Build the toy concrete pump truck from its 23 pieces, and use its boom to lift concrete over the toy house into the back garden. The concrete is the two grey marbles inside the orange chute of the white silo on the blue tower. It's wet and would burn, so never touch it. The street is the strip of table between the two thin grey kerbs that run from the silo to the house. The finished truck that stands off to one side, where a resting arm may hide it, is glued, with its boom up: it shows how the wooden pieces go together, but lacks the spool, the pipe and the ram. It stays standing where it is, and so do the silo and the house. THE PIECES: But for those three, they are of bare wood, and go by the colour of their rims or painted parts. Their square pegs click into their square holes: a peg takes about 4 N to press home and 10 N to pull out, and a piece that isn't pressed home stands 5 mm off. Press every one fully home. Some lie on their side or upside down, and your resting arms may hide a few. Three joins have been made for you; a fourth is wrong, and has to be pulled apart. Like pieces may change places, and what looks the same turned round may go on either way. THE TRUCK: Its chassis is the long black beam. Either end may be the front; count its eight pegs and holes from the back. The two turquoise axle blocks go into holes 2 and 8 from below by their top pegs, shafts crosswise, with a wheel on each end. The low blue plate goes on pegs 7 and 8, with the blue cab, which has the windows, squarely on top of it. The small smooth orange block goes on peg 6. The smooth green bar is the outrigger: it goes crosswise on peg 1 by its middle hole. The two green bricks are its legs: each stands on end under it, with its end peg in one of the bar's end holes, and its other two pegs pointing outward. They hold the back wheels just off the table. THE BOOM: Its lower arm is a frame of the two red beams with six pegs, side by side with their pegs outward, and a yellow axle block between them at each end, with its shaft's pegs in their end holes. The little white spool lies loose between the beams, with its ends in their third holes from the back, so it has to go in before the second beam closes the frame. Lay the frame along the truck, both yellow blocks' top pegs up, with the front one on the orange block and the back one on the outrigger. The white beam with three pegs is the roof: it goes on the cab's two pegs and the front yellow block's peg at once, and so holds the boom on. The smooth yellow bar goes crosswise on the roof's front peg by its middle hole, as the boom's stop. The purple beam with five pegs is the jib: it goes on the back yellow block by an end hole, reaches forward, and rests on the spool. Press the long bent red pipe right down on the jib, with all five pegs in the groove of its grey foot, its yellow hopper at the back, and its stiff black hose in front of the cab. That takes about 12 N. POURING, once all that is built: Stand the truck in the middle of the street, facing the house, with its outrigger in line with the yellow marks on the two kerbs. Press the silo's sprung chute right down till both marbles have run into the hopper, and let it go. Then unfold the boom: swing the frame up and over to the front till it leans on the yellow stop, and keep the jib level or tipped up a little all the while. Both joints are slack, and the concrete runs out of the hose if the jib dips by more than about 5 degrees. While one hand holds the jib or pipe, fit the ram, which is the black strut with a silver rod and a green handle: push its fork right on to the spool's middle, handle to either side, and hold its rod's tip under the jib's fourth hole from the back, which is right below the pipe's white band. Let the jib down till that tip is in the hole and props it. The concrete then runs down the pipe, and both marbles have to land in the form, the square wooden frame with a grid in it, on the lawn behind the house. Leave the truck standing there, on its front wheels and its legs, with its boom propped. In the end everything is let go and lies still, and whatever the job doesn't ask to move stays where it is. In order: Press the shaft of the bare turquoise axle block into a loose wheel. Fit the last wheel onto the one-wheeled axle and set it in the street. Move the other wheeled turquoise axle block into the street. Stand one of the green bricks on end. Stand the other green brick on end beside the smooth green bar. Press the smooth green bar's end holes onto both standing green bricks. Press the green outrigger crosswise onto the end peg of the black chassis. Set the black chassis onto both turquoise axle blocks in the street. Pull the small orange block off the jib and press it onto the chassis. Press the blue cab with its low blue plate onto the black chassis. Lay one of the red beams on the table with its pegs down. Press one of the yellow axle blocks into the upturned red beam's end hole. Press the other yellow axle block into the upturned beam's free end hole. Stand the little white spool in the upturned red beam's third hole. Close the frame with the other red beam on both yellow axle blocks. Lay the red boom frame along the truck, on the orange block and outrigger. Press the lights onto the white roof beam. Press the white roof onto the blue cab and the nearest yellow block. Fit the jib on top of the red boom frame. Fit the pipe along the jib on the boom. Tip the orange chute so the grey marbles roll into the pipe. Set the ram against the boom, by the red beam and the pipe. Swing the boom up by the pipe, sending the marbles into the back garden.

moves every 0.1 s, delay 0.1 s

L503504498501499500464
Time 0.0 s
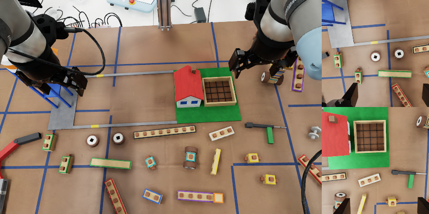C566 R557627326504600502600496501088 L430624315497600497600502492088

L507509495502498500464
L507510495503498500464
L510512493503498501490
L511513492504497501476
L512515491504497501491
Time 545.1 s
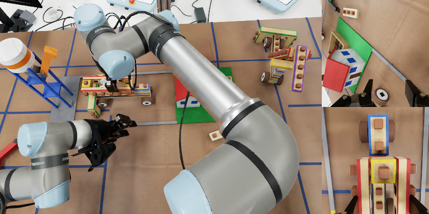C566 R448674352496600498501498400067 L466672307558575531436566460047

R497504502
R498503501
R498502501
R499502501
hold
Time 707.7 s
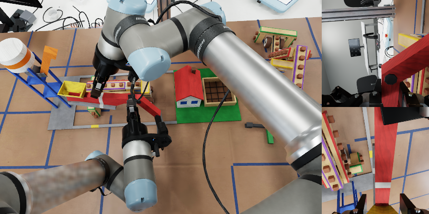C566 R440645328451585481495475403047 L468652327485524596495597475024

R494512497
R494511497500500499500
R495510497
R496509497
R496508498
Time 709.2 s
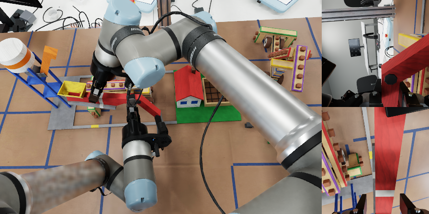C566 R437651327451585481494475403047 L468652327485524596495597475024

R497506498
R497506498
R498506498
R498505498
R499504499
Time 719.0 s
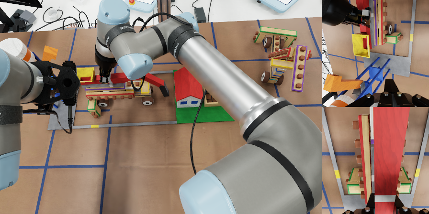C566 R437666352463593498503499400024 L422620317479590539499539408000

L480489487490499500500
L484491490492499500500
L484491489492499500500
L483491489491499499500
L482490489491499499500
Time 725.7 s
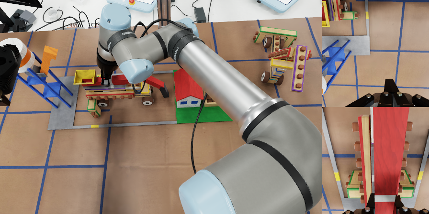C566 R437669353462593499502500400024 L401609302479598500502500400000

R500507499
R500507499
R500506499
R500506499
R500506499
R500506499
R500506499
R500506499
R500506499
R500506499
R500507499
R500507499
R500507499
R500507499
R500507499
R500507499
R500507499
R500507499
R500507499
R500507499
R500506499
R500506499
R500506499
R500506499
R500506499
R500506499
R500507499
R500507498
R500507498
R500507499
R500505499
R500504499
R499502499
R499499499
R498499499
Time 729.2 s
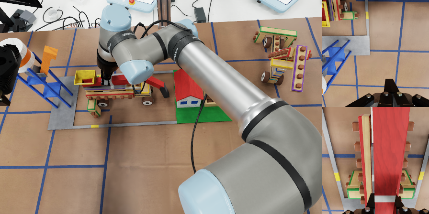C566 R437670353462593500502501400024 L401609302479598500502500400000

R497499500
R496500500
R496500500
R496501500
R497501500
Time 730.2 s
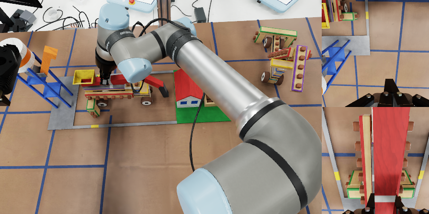C566 R436670353463593499503500400025 L401609302479598500502500400000

R499501499500500500512
R500501500
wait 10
R502494500 L501500505
R504490500 L501500510
R506486500 L502501516
R507482500 L502501521
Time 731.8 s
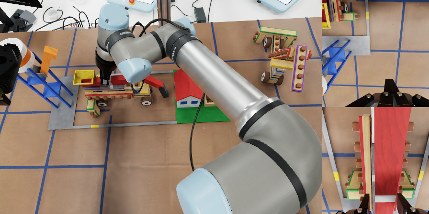C566 R436670353463593499503500400039 L401609303479598500502500400000

R508481500 L503501523
R508481500 L503501524
R508481499 L503501525
R508482499 L502501524
R511485498500500499500 L502501524
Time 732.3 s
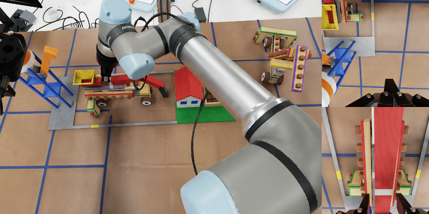C566 R439665353463593499503500400039 L402610310479598500502500400000

R513487497500500498500 L502501524
R516489497 L502501524
R518489497501500497500 L503501525
R519490496501500497500 L503501525
R520490496501500496500 L503501525
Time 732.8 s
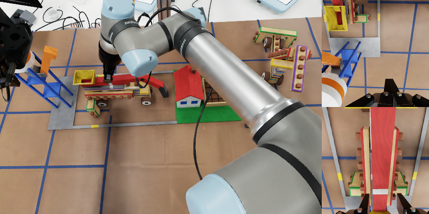C566 R443661352464593499503500400039 L403610317479598500502500400000

R520490496500501496500 L503501525
R521491495500501496500 L502501525
R522492495500501496500 L502501524
R523492495500500496500 L502501524
R524493495500500496500 L502501523
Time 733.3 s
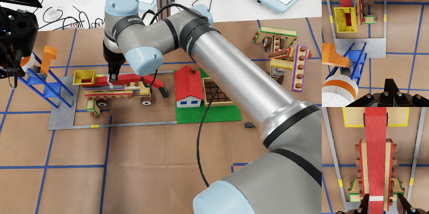C566 R449659351468595499502500400039 L403610324479598500502500400000

R524493494500500496500 L502501523
R524493494500500496500 L502501523
R524493494501501496500 L502501523
R523493494501501496500 L502501522
R523493495501501496500 L503501521
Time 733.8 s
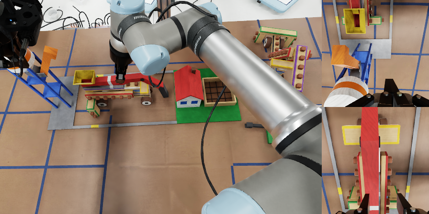C566 R456657349472596499502499400039 L404611331479598500502500400000

R524494495500500496500 L503501521
R524494495500500496500 L503501521
R524494494500500496500 L502501522
R524494494500500496500 L502501522
R524493494500500496500 L502501522
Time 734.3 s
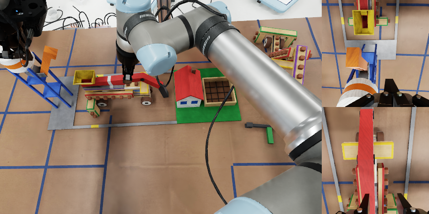C566 R463656347476597499501499400039 L405611337479598500502500400000

R525493494500501496500 L502501522
R524493494500501496500 L502501521
R524494494500501496500 L502502519
R524495494501500496500 L502503518
R524496495501500496500 L502503516
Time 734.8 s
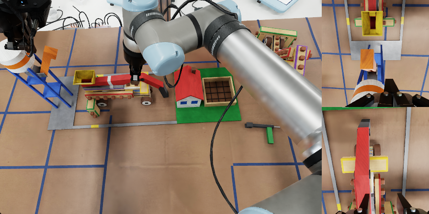C566 R470655345480598499500499400039 L406611344479598500502500400000

R524496495501500496500 L502503515
R524496495500500496500 L502504515
R525496494500501496500 L502504515
R525496494500501496500 L502504515
R524496494500501496500 L502504514
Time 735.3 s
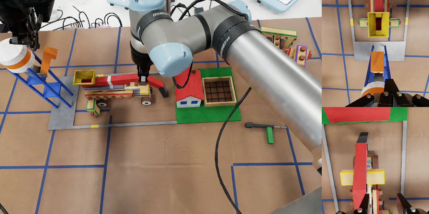C566 R477654344484599499500499400039 L406612348479598500502500400000

R524497494500500496500 L501503511
R524498494500500496500 L501503508
R524498494500500496500 L500503505
R525498494500500496500 L500503504
R525498494500500496500 L500503503
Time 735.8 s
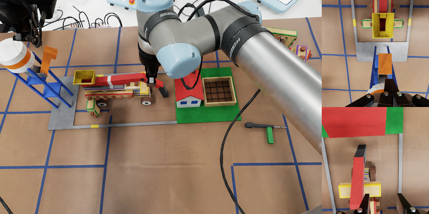C566 R484653342488599499499499400039 L407613351479598500502500400000

R525498494501501496500 L500503503
R525499494501501496500 L500503503
R524499495501501496500 L501503503
R524499495500500496500 L501503502
R524498495500500496500 L501502502
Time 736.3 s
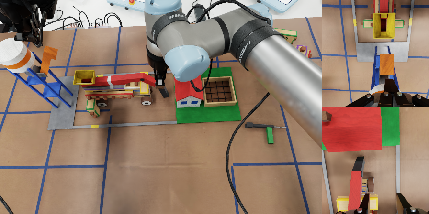C566 R492653340492600499499499400039 L407614352479598500502500400000

R525498494500500495500 L500502501
R525498494500500495500
R525498494500500495500
R525499494500501496500
R525499494500501496500
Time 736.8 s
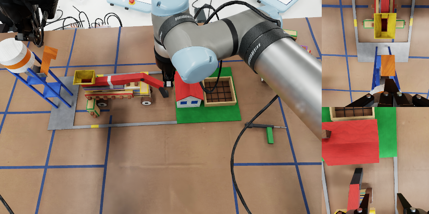C566 R499653338497600499498499400039 L407614352479598500502500400000

R524499494500501496500
R524499494500500496500
R524498494501500496500
R525498494501500496500
R525498494501500496500
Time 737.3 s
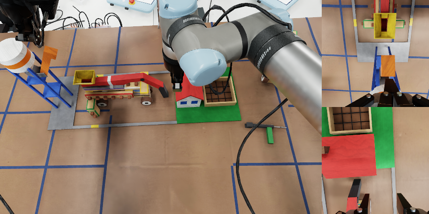C566 R506653336501600499498499400039 L407615352479598500502500400000

R525498495500500496500
R525499495500501496500
R525499495500501496500
R524499494500501496500
R524499494500500496500
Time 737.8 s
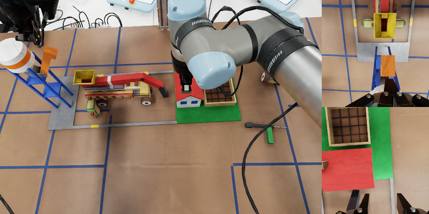C566 R514653334505600499497499400039 L407615352479598500502500400000

R524499494500500496500
R525498494500500496500
R525498494500500495500
R525498494500500495500
R525499494501501495500
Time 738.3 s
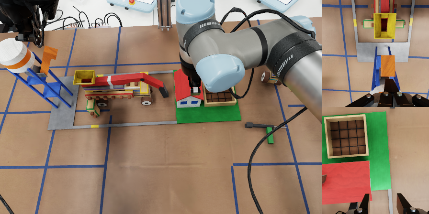C566 R521653332510600498497499400039 L407615352479598500502500400000

R525499494501501496500
R524499494501501496500
R524499495500500496500
R524499495500500496500
R525499495500500496500
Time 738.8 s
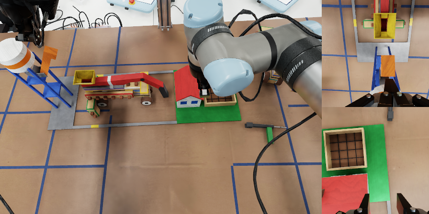C566 R528653331514599499496499400039 L407615352479598500502500400000

R525499494500500496500
R525499494500501496500
R525499494500501496500
R525499495500501496500
R524499495501500496500
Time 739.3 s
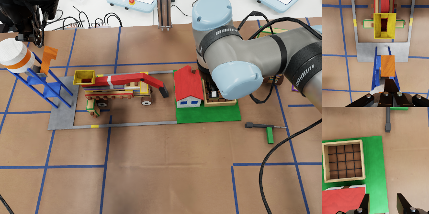C566 R536653329518598498495499400039 L407615352479598500502500400000

R523501495501500496500
R523503495501500495500
R523506495500500495500
R523507495500500495500
R523508495500501495500
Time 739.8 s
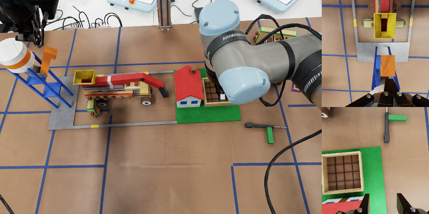C566 R543654327523597498495499400039 L407615352479598500502500400000

R523509495500501496500
R522509495500501496500
R518507496500500496500
R517509496500500496500
R516511496501500496500
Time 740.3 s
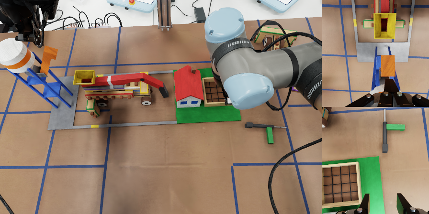C566 R549657325527596498494499400039 L407615352479598500502500400000

R516513496501500496500
R516515496501500496500
R516516497500500496500
R516517497500501496500
R516517497500501496500
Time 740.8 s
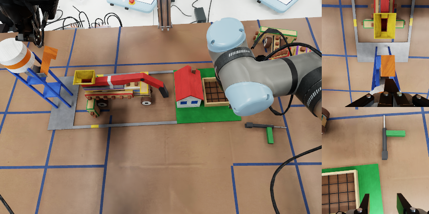C566 R554661324531595498494500400039 L407615352479598500502500400000

R516518497500501496500
R516518496500501496500
R516518496500500496500
R516518496500500496500
R517518497500500496500
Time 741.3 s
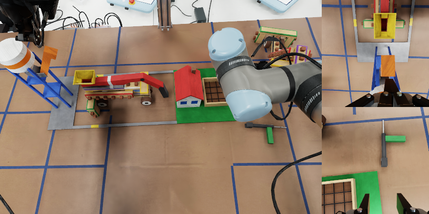C566 R559667323535594497493500400039 L407615352479598500502500400000

R517519497500500496500
R517519497500500496500
R516519496500501496500
R516518496500501495500
R516518496500501495500
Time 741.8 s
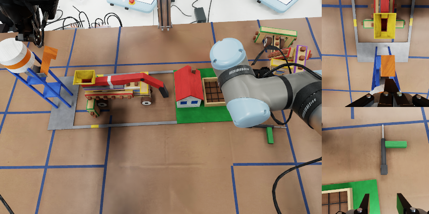C566 R564672322538592497493500400039 L407615352479598500502500400000

R516518497500501495500
R516519497500500496500
R516519497500500496500
R516519497500500496500
R516519496500500496500
